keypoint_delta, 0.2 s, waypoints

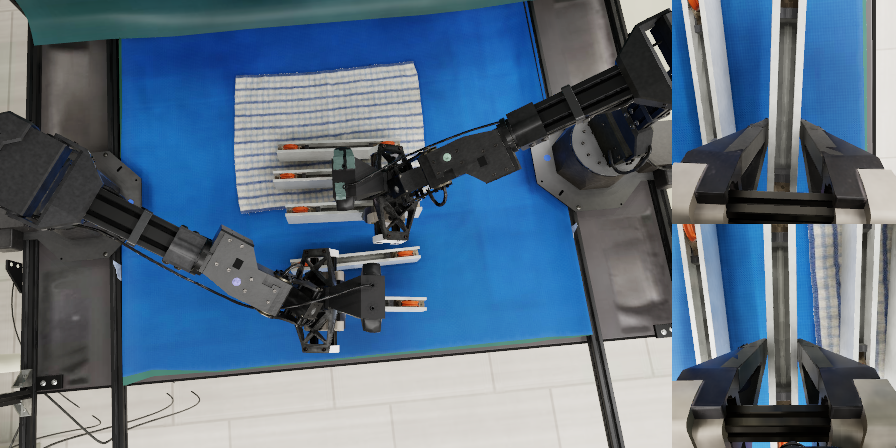R 45 849 215, -40 92 -1, -3 0 100, 21. L 1 848 55, 40 92 1, 0 1 -100, 21. Camera 959, -1 98 21, 100 1 0

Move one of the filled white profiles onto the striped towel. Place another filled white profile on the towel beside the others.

R499489549498500522500500480 L493491559499499521498500479
